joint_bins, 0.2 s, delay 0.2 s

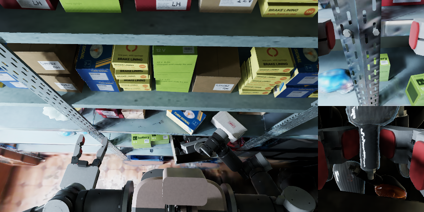R joints 144 -95 -132 -84 24 110 30, 353 -111 83, 31 6 -95, 27 -96 3, 20. L joints 158 23 -33 -127 115 89 -124, 289 408 365, 95 -6 -30, -8 -100 -5, 106. Camera 44 54 1397, 39 3 -92, 3 -100 -1

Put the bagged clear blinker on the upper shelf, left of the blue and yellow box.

115 136 116 89 115 129 143 47 128 128 128 128 128 128 128 255
